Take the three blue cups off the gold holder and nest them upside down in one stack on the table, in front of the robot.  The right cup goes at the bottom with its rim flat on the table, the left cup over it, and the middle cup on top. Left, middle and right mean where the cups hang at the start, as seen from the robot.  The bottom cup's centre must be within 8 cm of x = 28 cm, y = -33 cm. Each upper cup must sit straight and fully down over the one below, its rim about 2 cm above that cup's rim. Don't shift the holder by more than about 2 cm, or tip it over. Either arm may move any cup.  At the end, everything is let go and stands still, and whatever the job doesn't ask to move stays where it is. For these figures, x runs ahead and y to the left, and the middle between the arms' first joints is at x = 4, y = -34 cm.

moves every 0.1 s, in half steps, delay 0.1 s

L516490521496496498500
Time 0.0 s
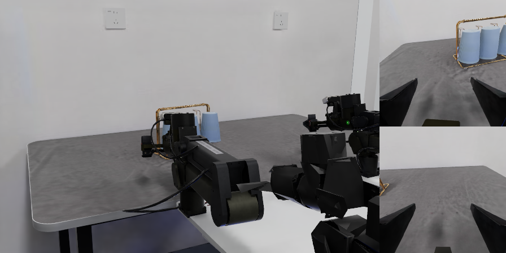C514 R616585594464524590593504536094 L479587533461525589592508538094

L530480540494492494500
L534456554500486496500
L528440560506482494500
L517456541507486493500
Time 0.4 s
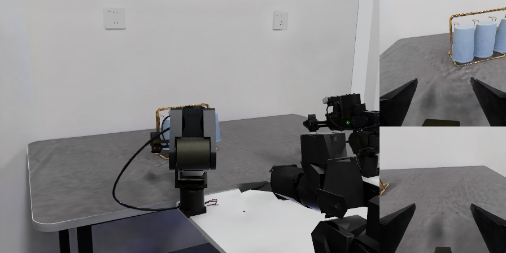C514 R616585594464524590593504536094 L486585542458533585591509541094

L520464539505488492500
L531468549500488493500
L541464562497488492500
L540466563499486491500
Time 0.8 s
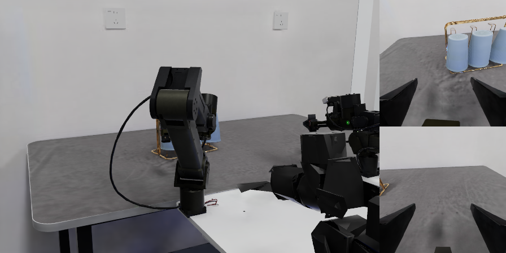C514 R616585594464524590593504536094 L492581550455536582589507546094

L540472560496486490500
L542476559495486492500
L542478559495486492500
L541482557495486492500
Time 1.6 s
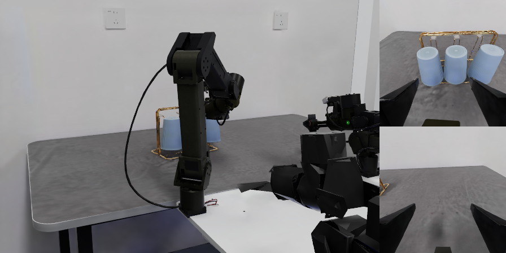C514 R616585594464524590593504536094 L508575574449548571582503557089

L541494557492488495500
L540496555492488495500
L540498555492488495495
L541498554492488495495
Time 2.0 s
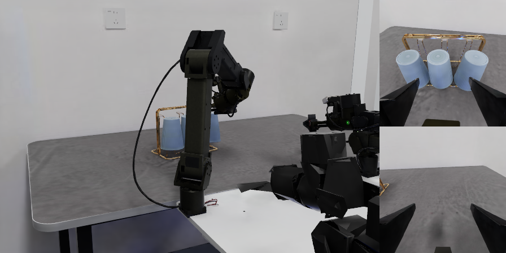C514 R616585594464524590593504536094 L516574585447553566578502562086

L539502551492488495495
L531504542492490498500
L525506532493492500500
L515504516496496500500
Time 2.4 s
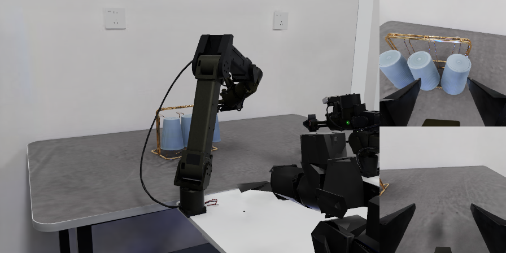C514 R616585594464524590593504536094 L523574594445557561575502566081

L513504513496496500500
L513502518
L515506519497496499500
L514506515
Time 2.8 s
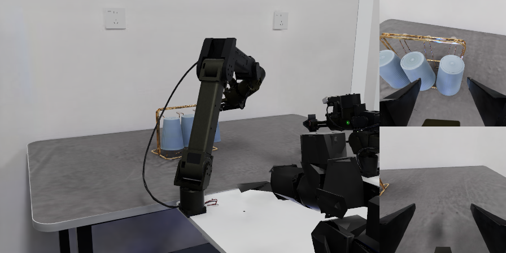C514 R616585594464524590593504536094 L525574597444558559573502568081

L513506513497498499500
L512506511
L512506511496498500500
L512506511
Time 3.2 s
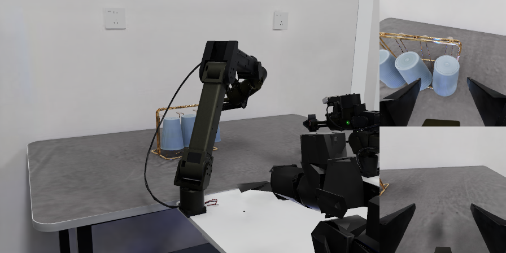C514 R616585594464524590593504536094 L527574600444559558573502569081

L509508506
L504508502
L504506502
L504506502
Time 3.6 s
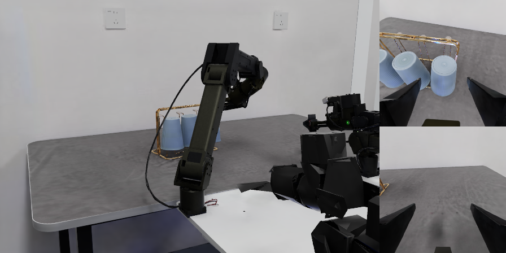C514 R616585594464524590593504536094 L527574600443559557572502569081

L504506502
L503506501
L503506501
L503506501
L503506501
L503506501
L503504501
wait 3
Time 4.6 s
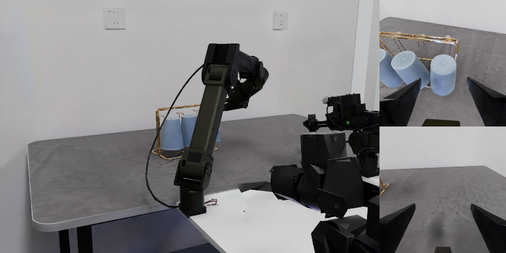C514 R616585594464524590593504536094 L528575600443560557572503569081

hold
L489514512496498498500
L476526525492498495500
L477522519492500495500
L478520518
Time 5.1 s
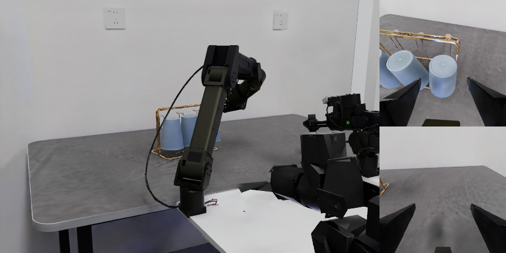C514 R616585594464524590593504536094 L524578603444563554571504570081

L487516520
L482520521
L485516514
L490514511
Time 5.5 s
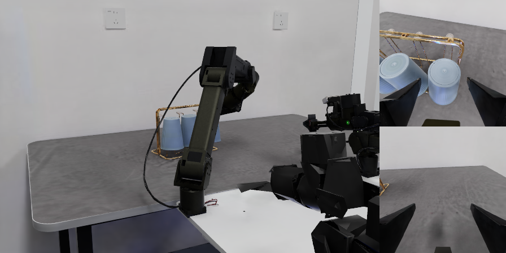C514 R616585594464524590593504536094 L522581606444563554572503570081

L490512511
L489514512
L489514512
L490514511
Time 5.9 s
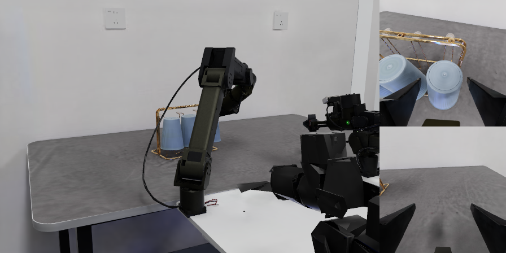C514 R616585594464524590593504536094 L520583608444563554572503569081

L490514511
L491512508
L494508506497500499469
L498504504497500499469
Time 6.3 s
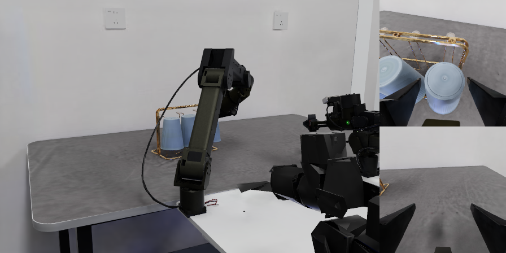C514 R616585594464524590593504536094 L519584609444563554572504570070

L498502501499500498481
L497502499500502500488
L498502501500500500488
L497502499500500500488
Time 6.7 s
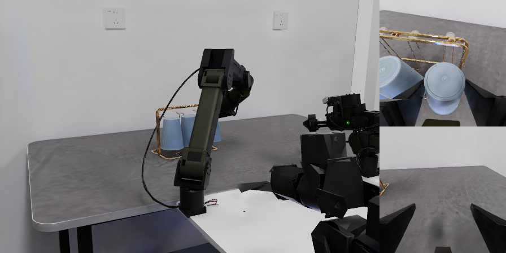C514 R616585594464524590593504536094 L519585609445563554572503569063

hold
hold
hold
hold
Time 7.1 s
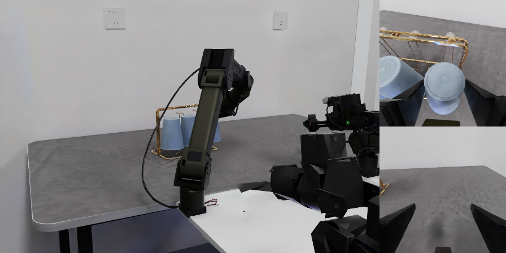C514 R616585594464524590593504536094 L519585609445563554572503569063

L501458497501500502490
L503416493504500502490
L505382492508500505490
L504372488510500508490
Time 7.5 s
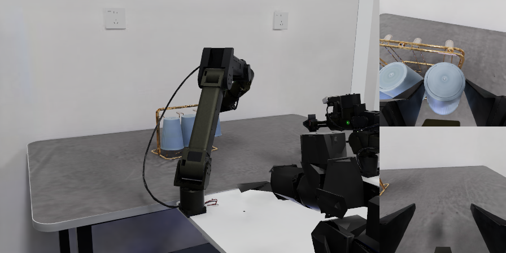C514 R616585594464524590593504536094 L520570609445562556573502569063

L500382486510500508490
L498394485507498507490
L509420469504512507490
L517444449503526508490
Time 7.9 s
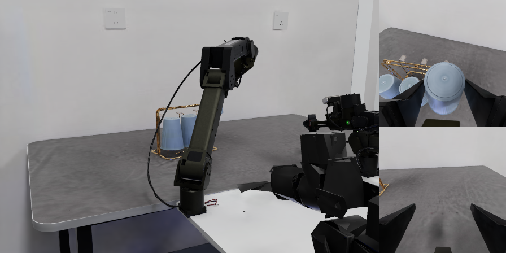C514 R616585594464524590593504536094 L521554606444558559574501568063

L530468443505538504490
L535478447509542499490
L536500449506542498490
L539510449505544497490
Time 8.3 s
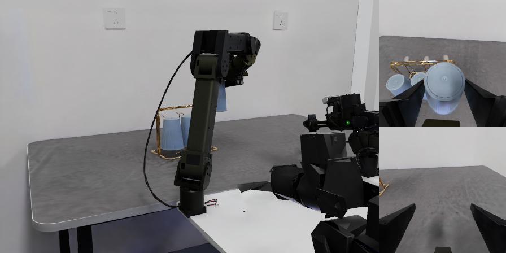C514 R616585594464524590593504536094 L525553593459558571588503548063

L538516452505542497490
L537518453506542498490
L536524456506540498490
L534528457507538496490
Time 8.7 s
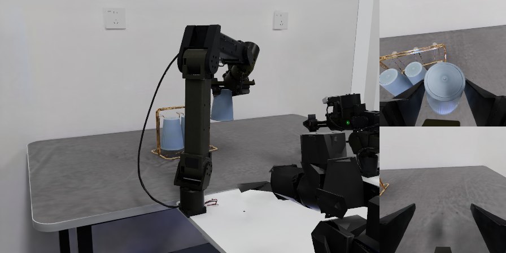C514 R616585594464524590593504536094 L531561581481559579598503521063

L534530460507536496490
L534530460507536496490
L534530460508536497490
L534528460508536497490
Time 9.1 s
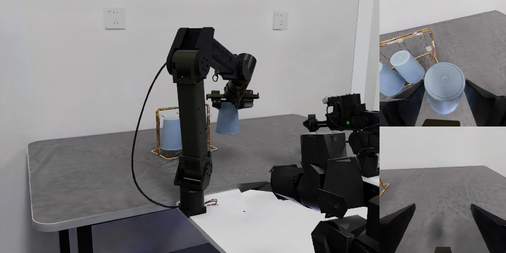C514 R616585594464524590593504536094 L535569573497559581600502503063

L534528460507534496490
L534530460507534496490
L531536466507530496490
L528538473508526495490
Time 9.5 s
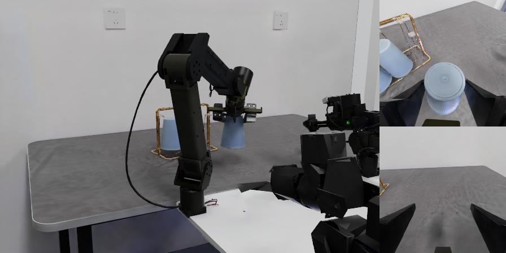C514 R616585594464524590593504536094 L539579564513560579599502483063

L520516487508518495490
L517512494508512495490
L514512500508508495490
L512520497507508496490
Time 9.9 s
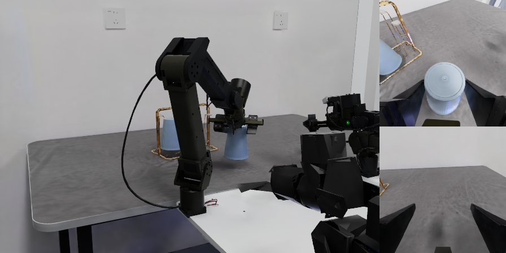C514 R616585594464524590593504536094 L541587561519559578597501475063

L512510500507508496490
L512504504507506496490
L509502506507504496490
L506500506507502496490
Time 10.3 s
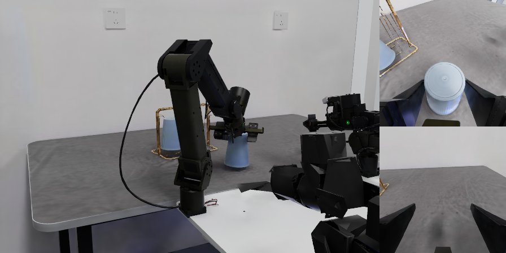C514 R616585594464524590593504536094 L542592560522559578596501472063

L506498506507502496490
L507498507507502496490
L507500507505502497490
L507498507505502497490
